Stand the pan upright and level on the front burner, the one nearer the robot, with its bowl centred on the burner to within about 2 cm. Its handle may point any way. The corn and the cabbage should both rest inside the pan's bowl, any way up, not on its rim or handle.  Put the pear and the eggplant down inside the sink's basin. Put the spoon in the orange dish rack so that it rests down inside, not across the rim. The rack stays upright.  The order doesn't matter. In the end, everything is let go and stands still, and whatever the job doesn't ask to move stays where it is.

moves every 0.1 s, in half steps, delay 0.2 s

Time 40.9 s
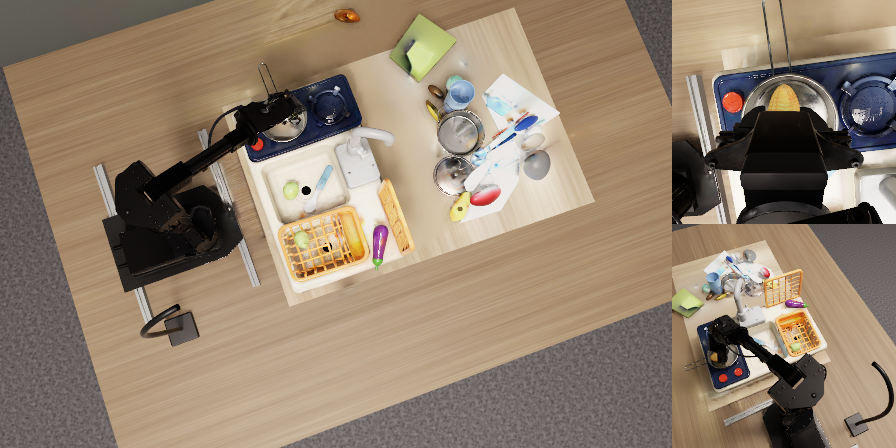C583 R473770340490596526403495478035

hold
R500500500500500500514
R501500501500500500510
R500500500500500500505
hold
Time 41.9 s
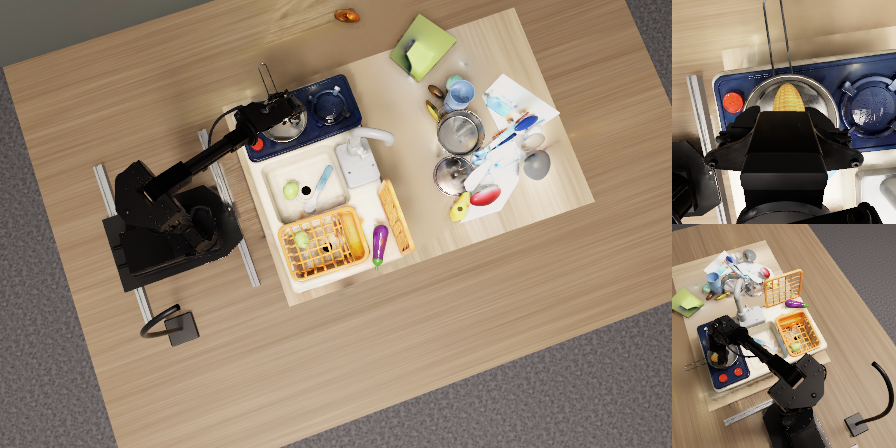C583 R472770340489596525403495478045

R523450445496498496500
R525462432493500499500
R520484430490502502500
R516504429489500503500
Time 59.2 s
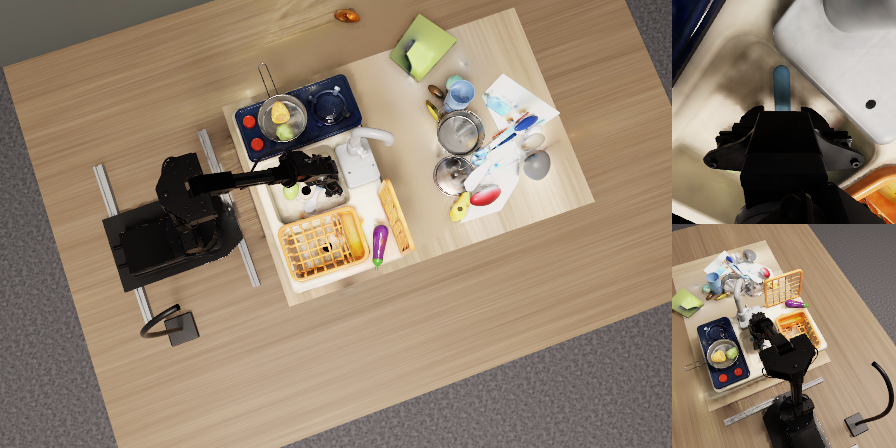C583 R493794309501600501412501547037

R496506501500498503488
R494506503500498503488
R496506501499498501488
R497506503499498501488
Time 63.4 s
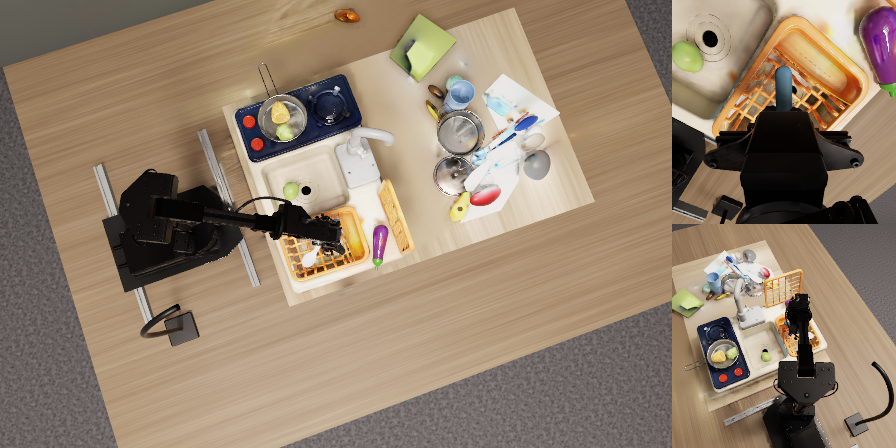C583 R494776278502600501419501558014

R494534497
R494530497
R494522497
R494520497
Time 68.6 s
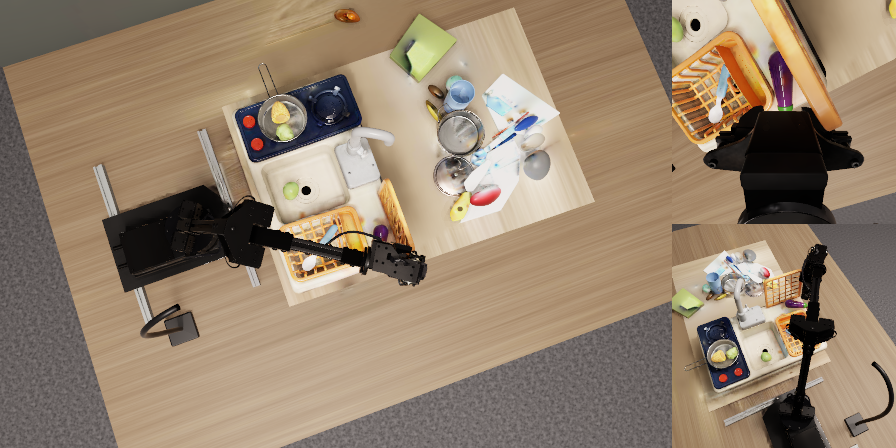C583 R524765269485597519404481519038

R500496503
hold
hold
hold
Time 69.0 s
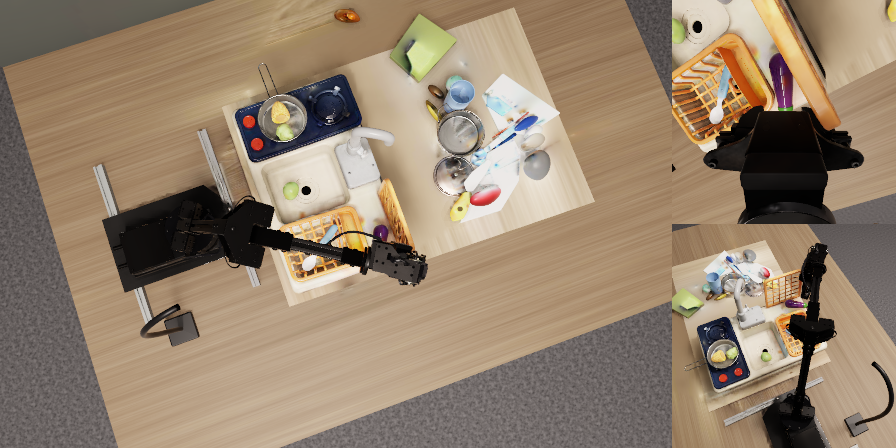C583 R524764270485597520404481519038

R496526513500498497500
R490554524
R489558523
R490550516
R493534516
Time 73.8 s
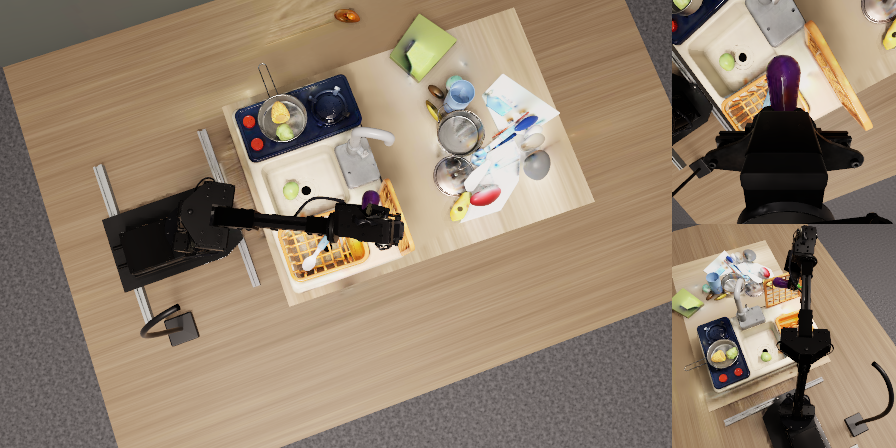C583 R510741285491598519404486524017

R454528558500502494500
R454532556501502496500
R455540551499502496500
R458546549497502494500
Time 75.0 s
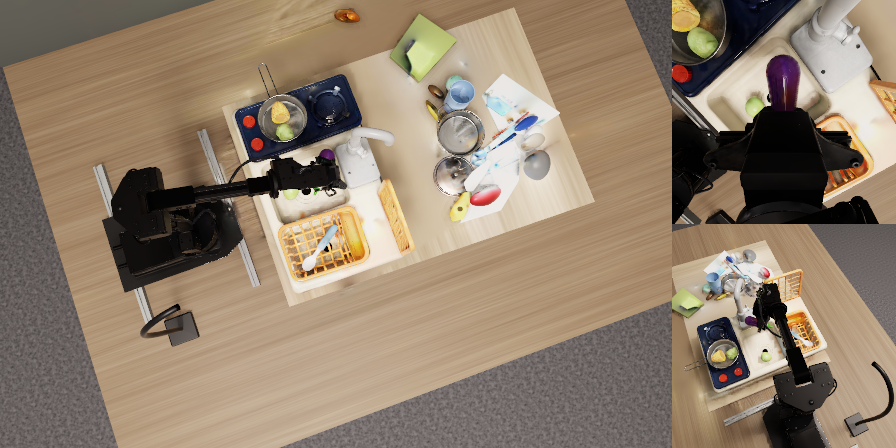C583 R493764306500598517406494532017

R496574504
R493554504
R492552503
R496558504
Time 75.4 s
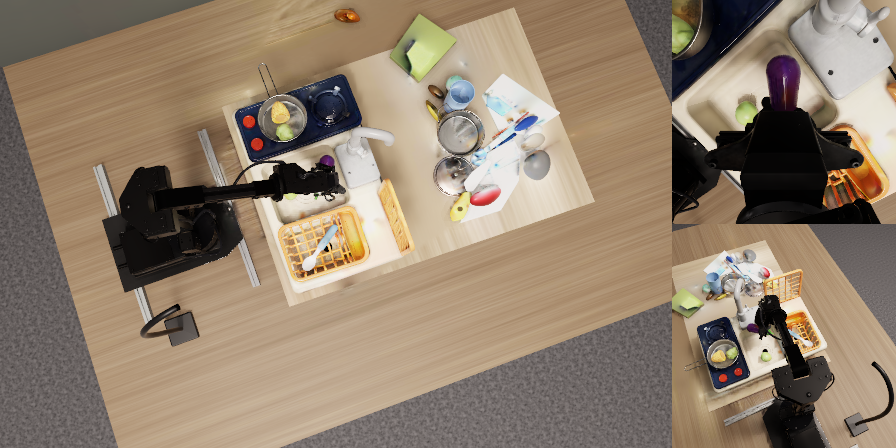C583 R493774306499599517405494532017

R492556503
R492546503
R493540504
R493540504
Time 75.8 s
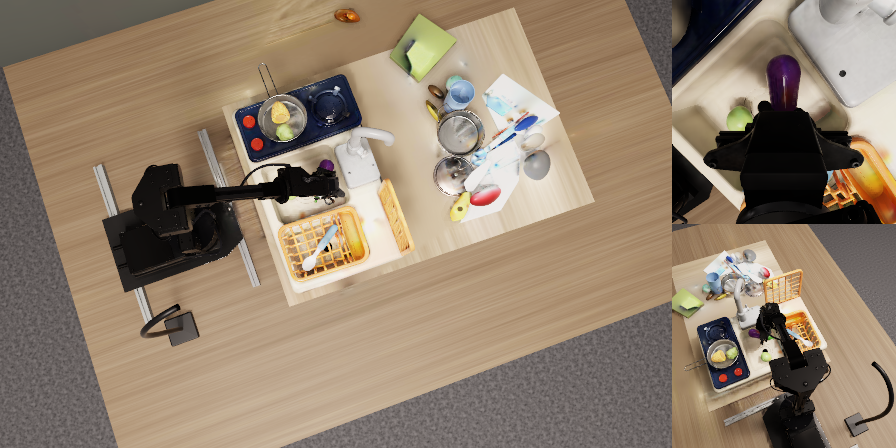C583 R493783306500598518405494531017

R493534504
R494528503
R494520503
R493520504
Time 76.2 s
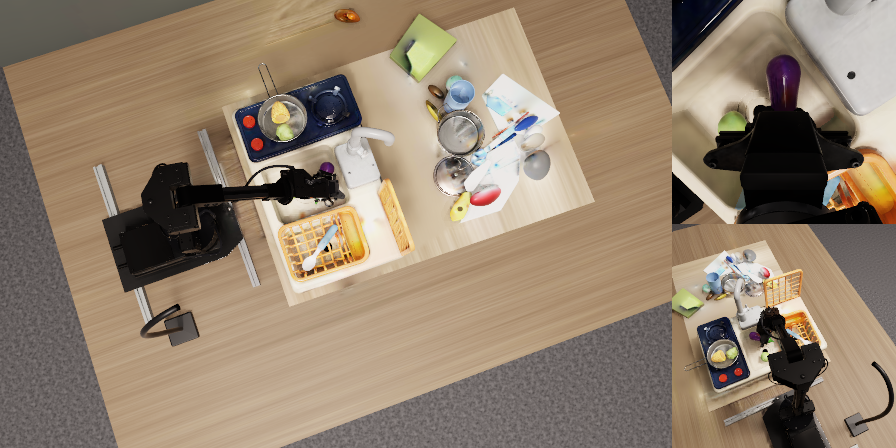C583 R493788306499598518405494531017

R493522504
R492522503
R492522503
R493520504
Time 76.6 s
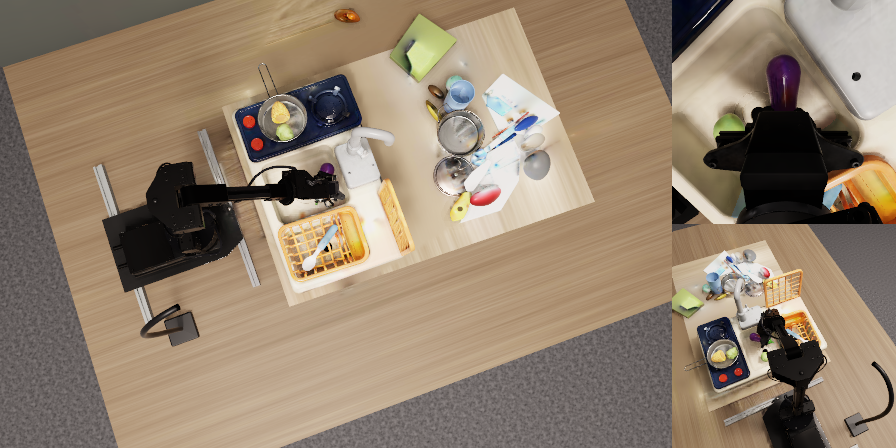C583 R493790306499598518405494531017

R493516504
R494510503
R494510503
R493510504
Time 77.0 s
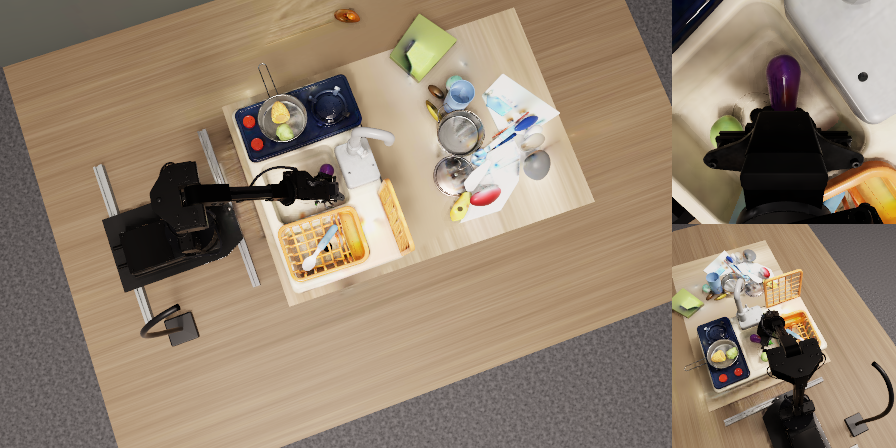C583 R493792306499598518405493531017

R493508504
R494506503
R499504501
hold
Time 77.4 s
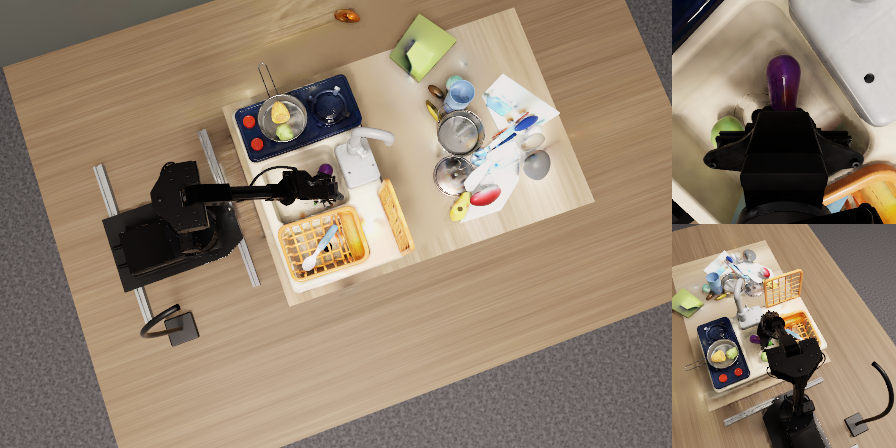C583 R492793307498598518405493531017

hold
hold
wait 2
R500500500500500500516
R500498500500500500516
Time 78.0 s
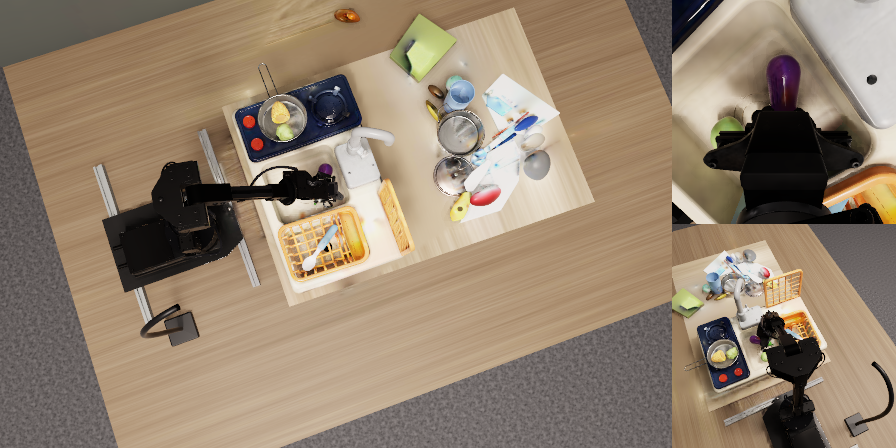C583 R492793307498598518405493531017

R500500500499500501510
hold
hold
hold
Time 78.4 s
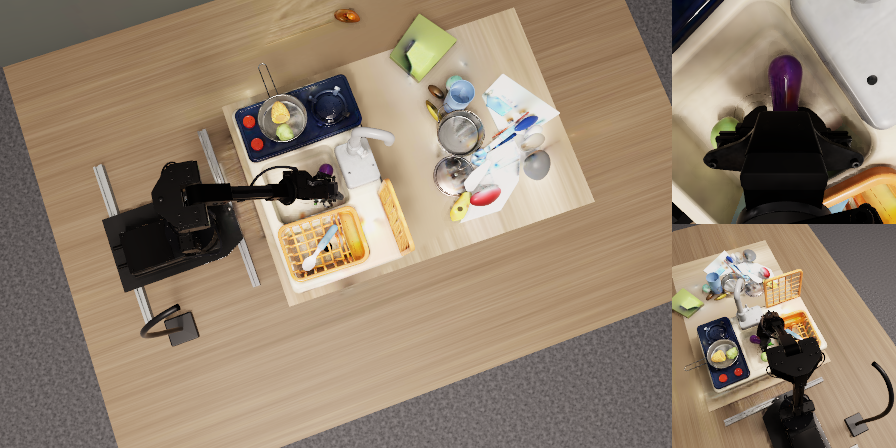C583 R492793307498598518405493530032

R507472499500502497500
R514446500501502493500
R511422497500502494500
R510402496
R510398496501502493500
R507404493500502494500
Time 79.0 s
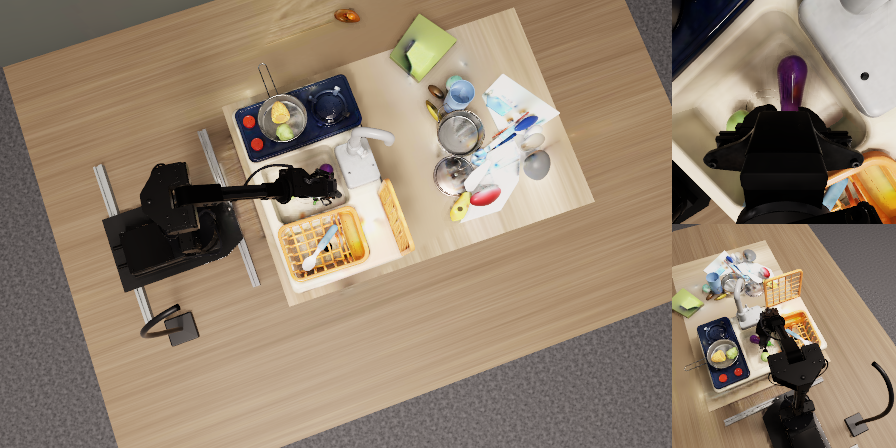C583 R491782307496598518405491530032

R507438493500502494500
R507474496
R503492494
R503492494
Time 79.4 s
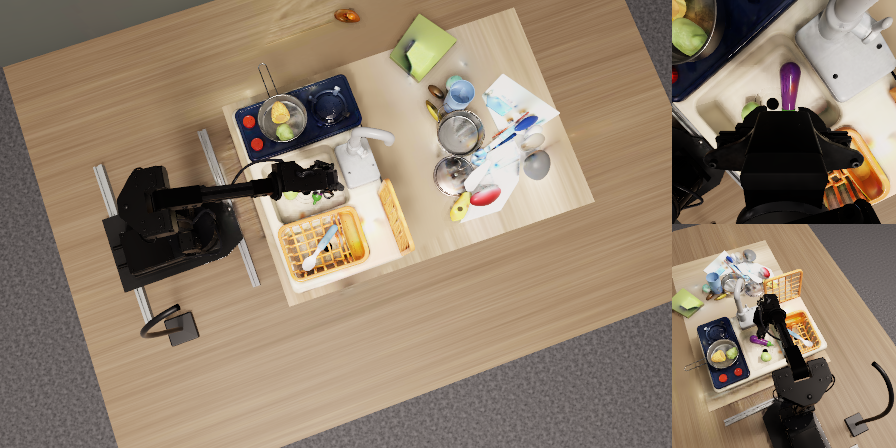C583 R492771307499598519405493530032

R503492494
R504492496
R504494496
R503496497
hold
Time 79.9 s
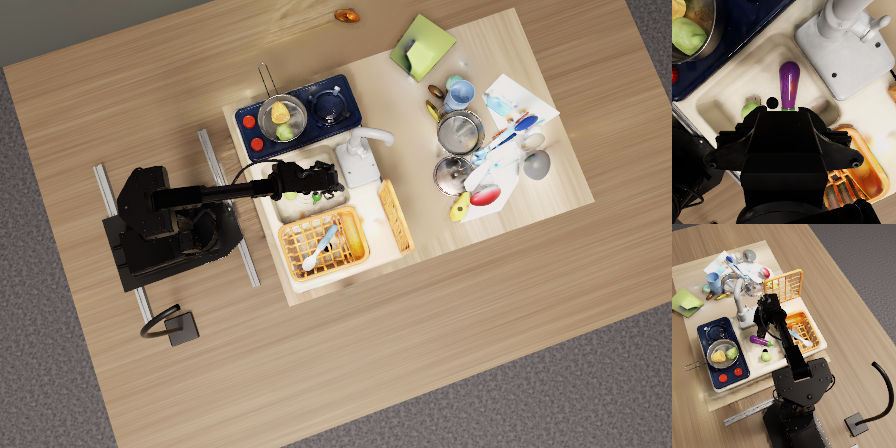C583 R492771307499598519405493530032

hold
hold
hold
hold
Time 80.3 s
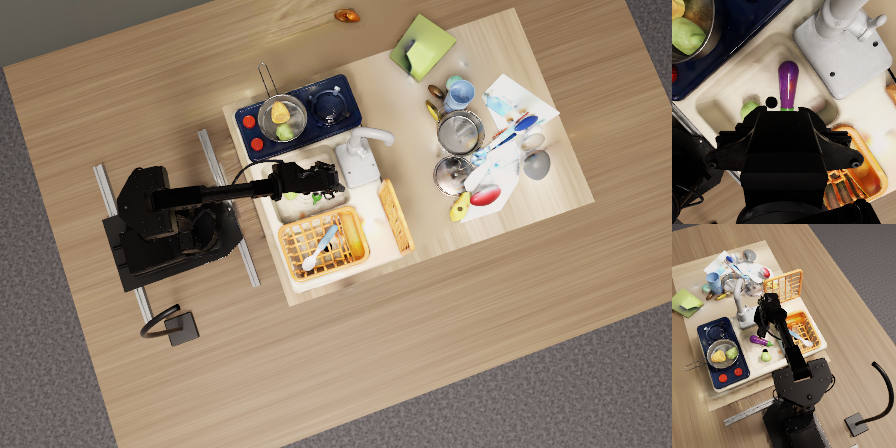C583 R492770307499598519405493531032

hold
hold
hold
hold
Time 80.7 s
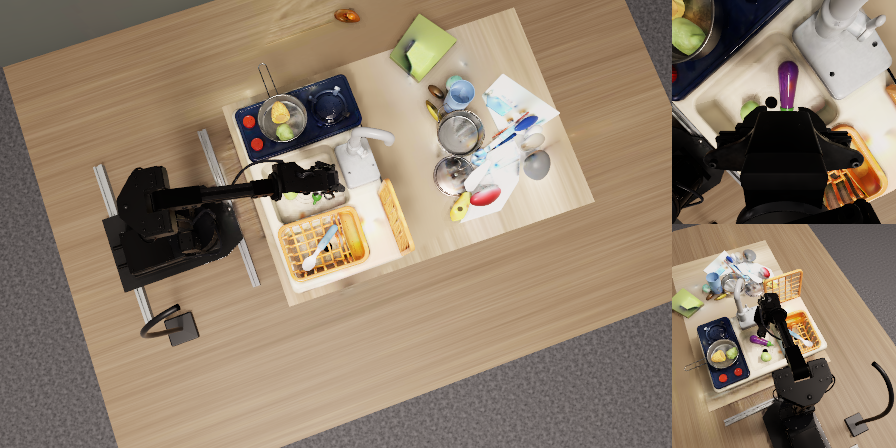C583 R492770307499598519405493531032

hold
hold
hold
hold
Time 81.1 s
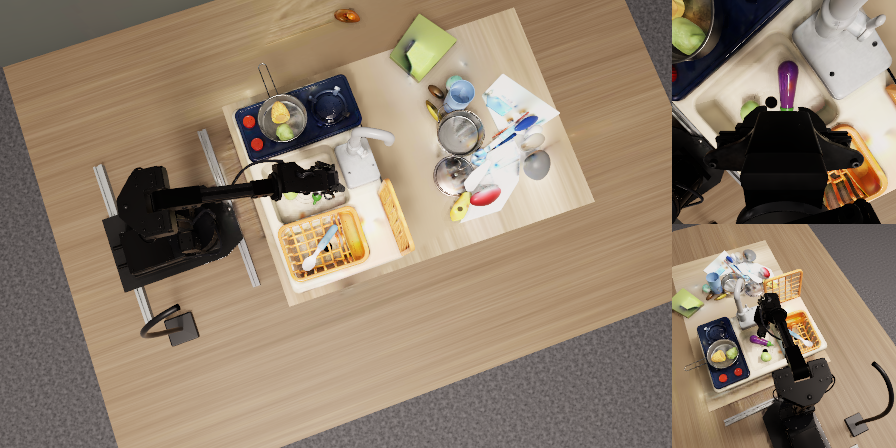C583 R492770307499598519405493531032

done
